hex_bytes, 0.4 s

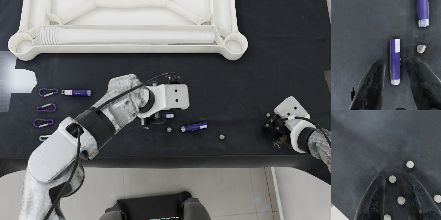R 271 705 155, -38 82 43, 76 0 65, 19. L 10 684 180, 38 93 1, 8 -2 -100, 26. Camera 719, 3 96 26, 100 -3 0

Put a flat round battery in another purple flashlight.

7F1809818800800800C038027FD8587F37FB81CA89
